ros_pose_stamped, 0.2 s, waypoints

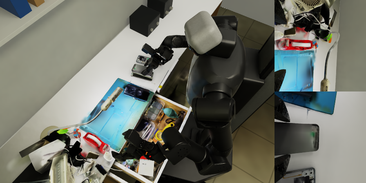R 378 -246 60, 53 -4 -85, -7 -100 1, 70. L 371 349 240, 79 -19 -59, -24 -97 -2, 92. Camera 189 646 1261, 13 -50 -85, -97 -25 0
right_pose: {position: {x: 0.3782, y: -0.2459, z: 0.0601}, orientation: {x: 0.960, y: -0.034, z: 0.277, w: 0.013}}
right_gripper: {position: 0.0699}
left_pose: {position: {x: 0.3708, y: 0.3491, z: 0.2402}, orientation: {x: 0.884, y: -0.112, z: 0.450, w: 0.048}}
left_gripper: {position: 0.0924}

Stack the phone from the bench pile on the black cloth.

right_pose: {position: {x: 0.3781, y: -0.2217, z: 0.0599}, orientation: {x: 0.960, y: -0.035, z: 0.277, w: 0.012}}
right_gripper: {position: 0.0545}
